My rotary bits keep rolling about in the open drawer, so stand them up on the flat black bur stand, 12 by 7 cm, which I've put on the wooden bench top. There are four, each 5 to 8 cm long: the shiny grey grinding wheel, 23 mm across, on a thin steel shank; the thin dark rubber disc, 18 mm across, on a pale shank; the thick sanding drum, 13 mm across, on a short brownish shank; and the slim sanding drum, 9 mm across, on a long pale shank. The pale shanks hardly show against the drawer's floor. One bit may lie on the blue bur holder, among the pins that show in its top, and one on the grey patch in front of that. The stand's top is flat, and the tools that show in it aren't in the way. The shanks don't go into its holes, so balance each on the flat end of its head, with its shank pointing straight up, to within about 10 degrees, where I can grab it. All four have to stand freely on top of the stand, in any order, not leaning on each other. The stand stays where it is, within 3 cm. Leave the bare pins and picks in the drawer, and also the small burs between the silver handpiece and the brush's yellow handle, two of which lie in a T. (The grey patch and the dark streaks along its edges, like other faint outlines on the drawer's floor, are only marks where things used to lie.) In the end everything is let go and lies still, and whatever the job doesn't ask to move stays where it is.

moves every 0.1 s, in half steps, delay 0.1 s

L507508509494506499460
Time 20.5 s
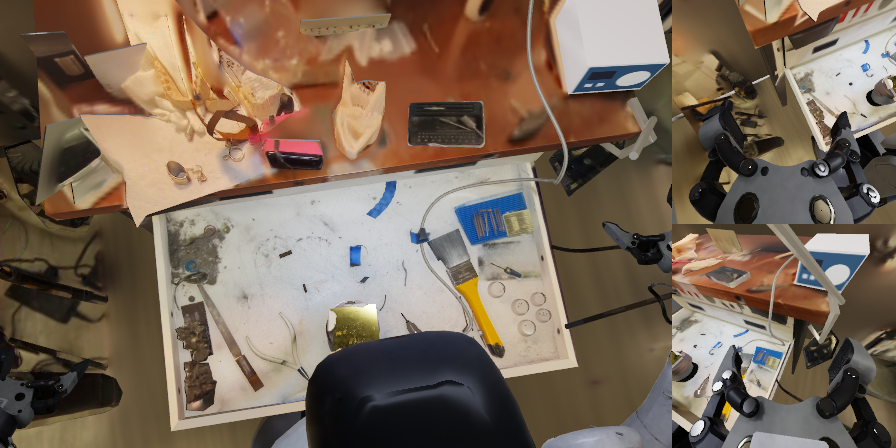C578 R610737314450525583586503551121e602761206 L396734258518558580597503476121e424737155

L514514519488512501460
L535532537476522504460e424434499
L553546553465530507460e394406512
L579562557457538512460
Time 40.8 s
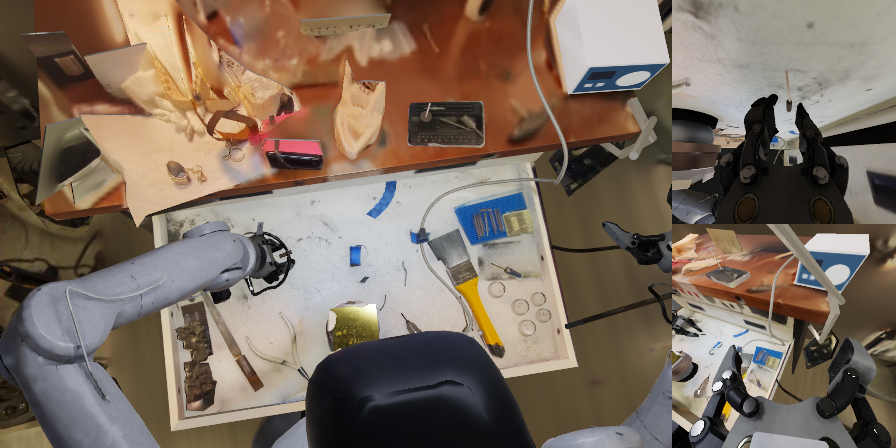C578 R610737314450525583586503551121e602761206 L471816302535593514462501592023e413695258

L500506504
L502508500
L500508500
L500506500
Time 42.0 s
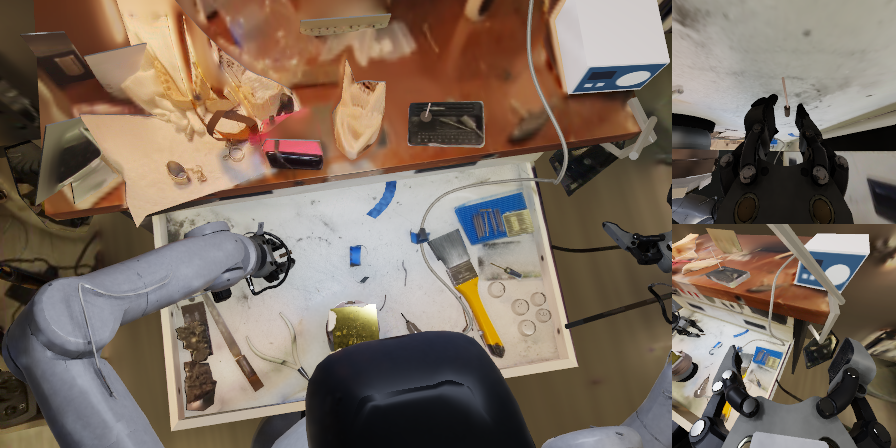C578 R610737314450525583586503551121e602761206 L471818303535593514462500592023e415695259

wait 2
L500500500500500500477
L500500500500500500477
L500500500500500500488
L500500500500500500495
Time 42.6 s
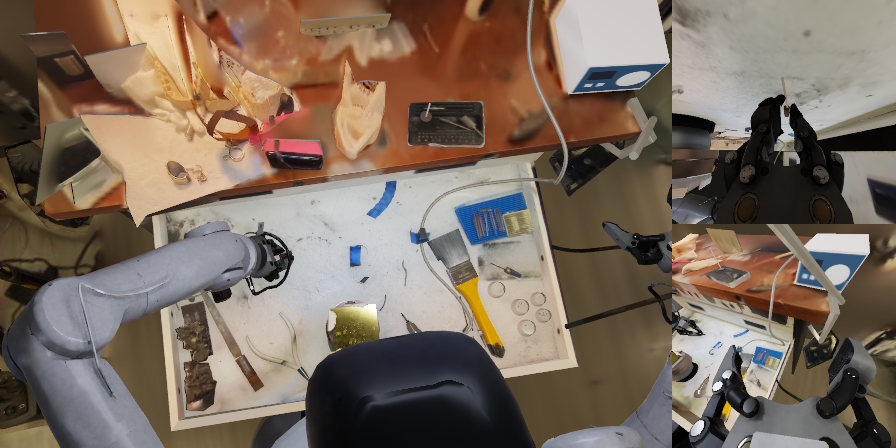C578 R610737314450525583586503551121e602761206 L471818303535593514462500592006e415695259

L500500500500500500495
L500500500500500500495
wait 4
L500484500
L500470500
L510438505511512511495
L518416506520526520495
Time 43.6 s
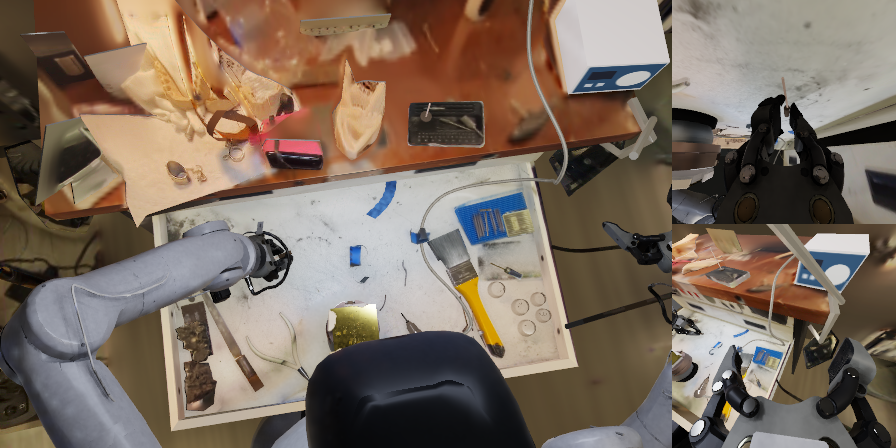C578 R610737314450525583586503551121e602761206 L470815303533593515463498593006e414691259

L543402508528538527495
L555404509531542531495
L572408507533546531495e549434517
L572410509535544531495e555440515
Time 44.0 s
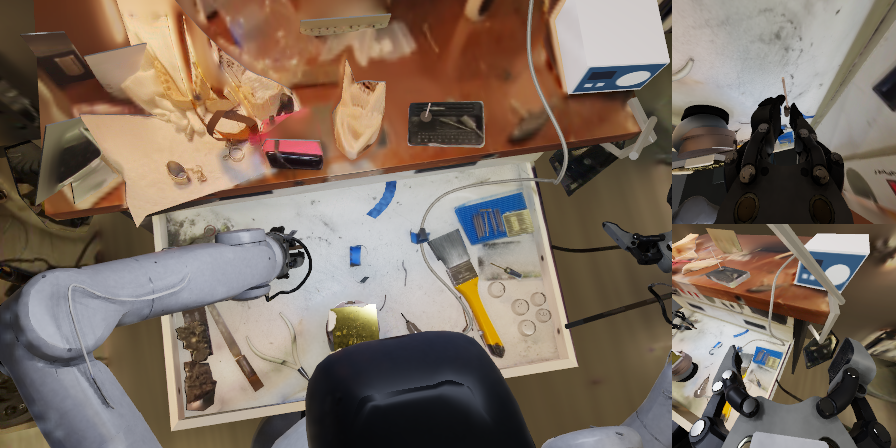C578 R610737314450525583586503551121e602761206 L478796304519595527491475596006e420677261

L576410505535544529495
L576410505535546529495
L574410509538546528495
L573410511538546528495
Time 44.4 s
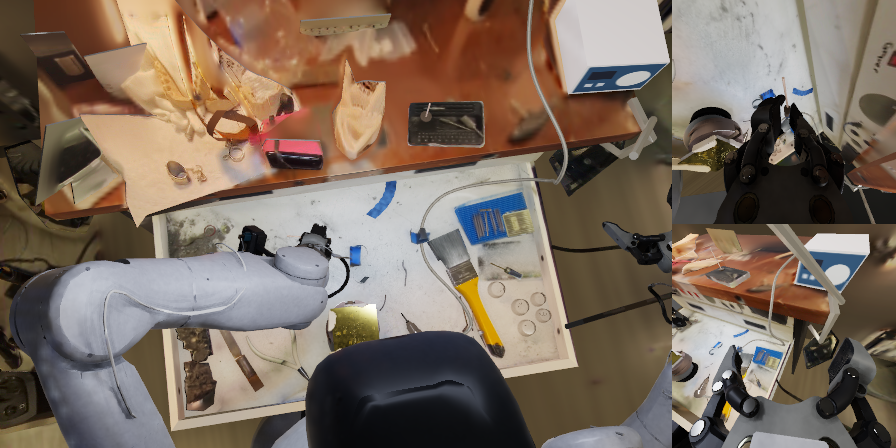C578 R610737314450525583586503551121e602761206 L492779306510588546528453584006e433664263

L571412515538546528495
L568410520538548526495
L566410526538546526495e552450477
L563410532538546528495
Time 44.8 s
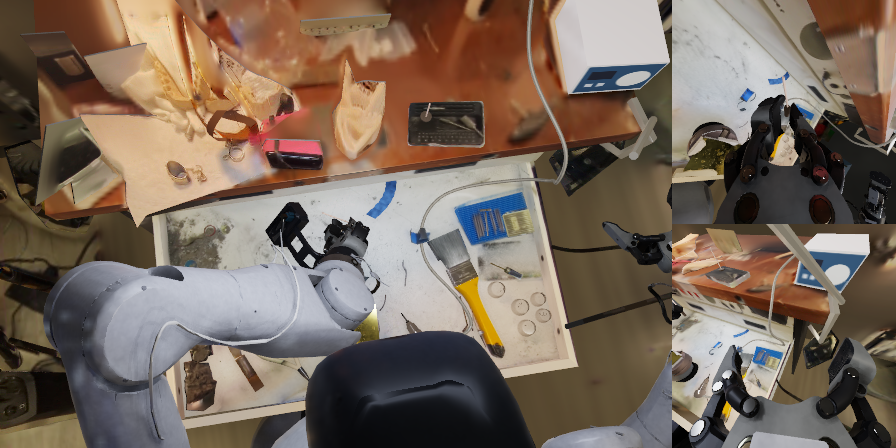C578 R610737314450525583586503551121e602761206 L506761310512575565561443555006e447652260

L565414536538546528495
L564414542538544528495
L562420550537544530495
L557422555537542532495
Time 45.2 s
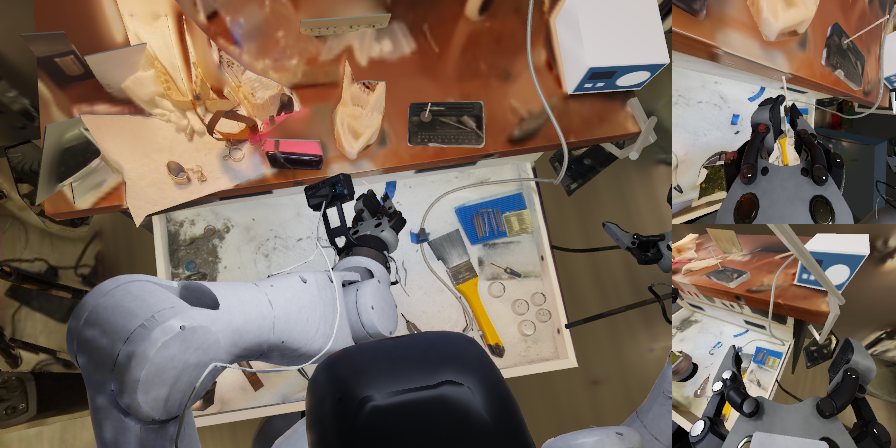C578 R610737314450525583586503551121e602761206 L520744317523560577584448515006e457644254

L548434569539538534495
L543440580539538536495e533498493
L530458585535534537495e524512506
L524470587533530533495
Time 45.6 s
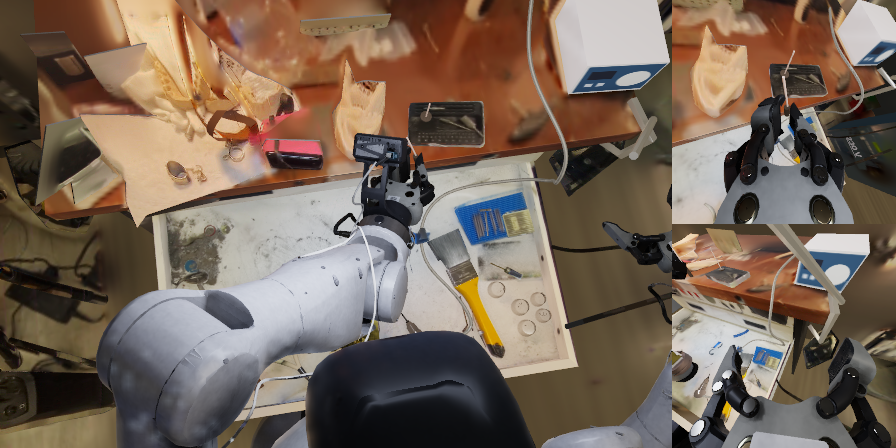C578 R610737314450525583586503551121e602761206 L530731330533545583593472477006e465641251

L515492560525526530495
L506504539520522526495e505520516
L501518516511512515495e484524525
L497526506
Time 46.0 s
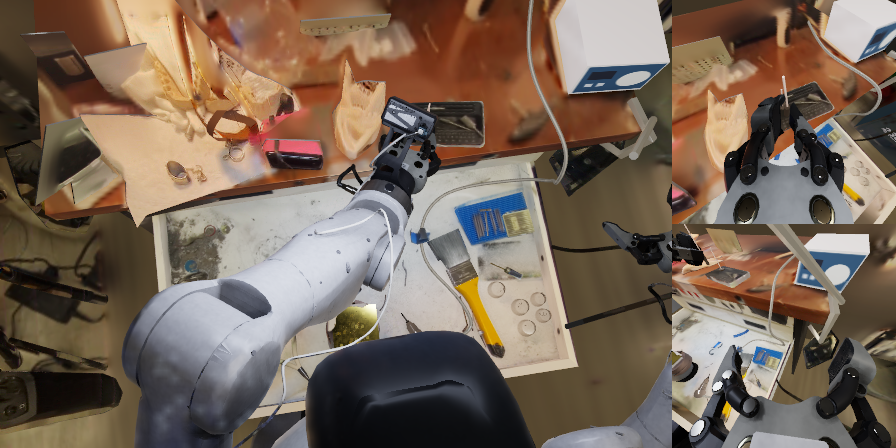C578 R610737314450525583586503551121e602761206 L533730341540538583591497458006e469644253

L500518500
L502504500e491506507
L500500502
hold
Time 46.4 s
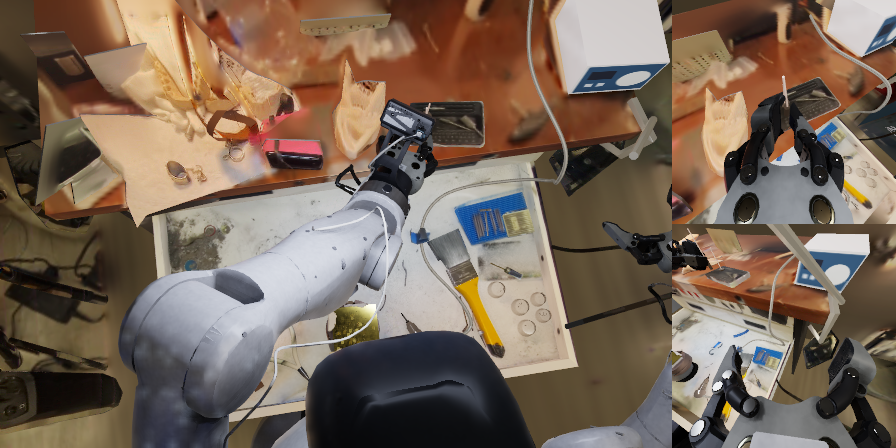C578 R610737314450525583586503551121e602761206 L532732341540538583590498457006e467647255

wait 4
L500502500
L500506500
L500508500
L500508500e479514514
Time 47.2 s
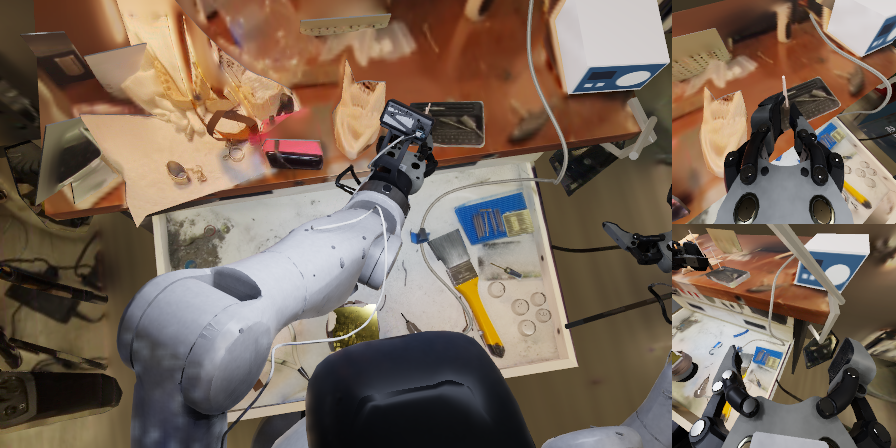C578 R610737314450525583586503551121e602761206 L533733341540538583590497457006e466648256

L500506500e474516516
L500506500
L502504498
L502504500
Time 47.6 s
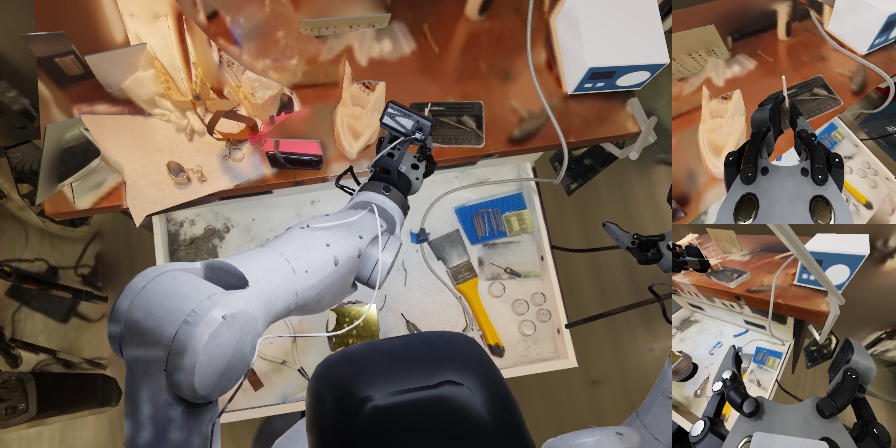C578 R610737314450525583586503551121e602761206 L533734341540538583590498457006e463650258

L500504500e485510509
L500504500e481512510
L500506498
L502504498
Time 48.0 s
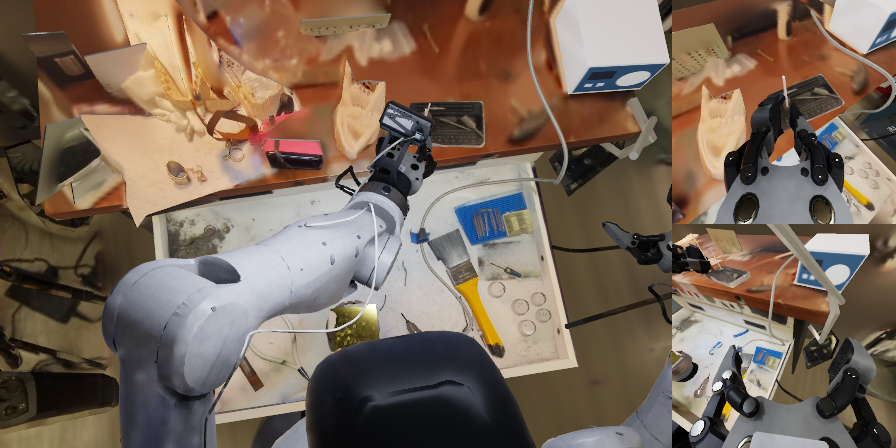C578 R610737314450525583586503551121e602761206 L532735341540537584590498457006e461651260

L500504498
L500506498
L500506500
L500508498e487512509
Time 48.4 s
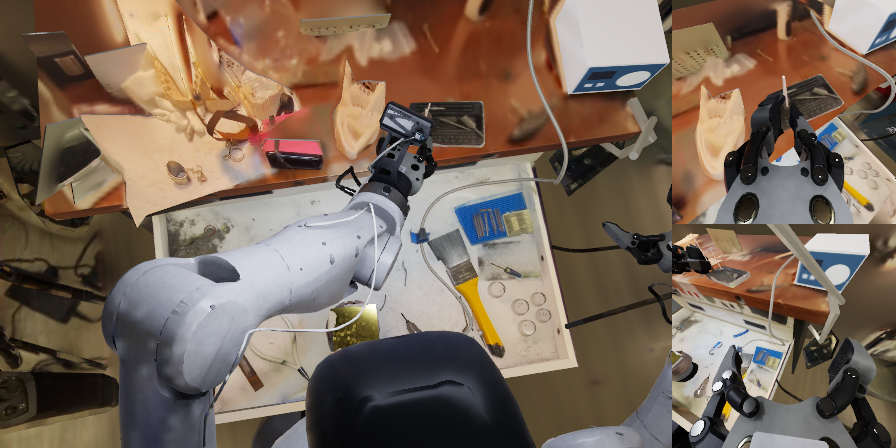C578 R610737314450525583586503551121e602761206 L533735341540537584590497457006e461652260

L500500500
L500500500500500500495
hold
hold
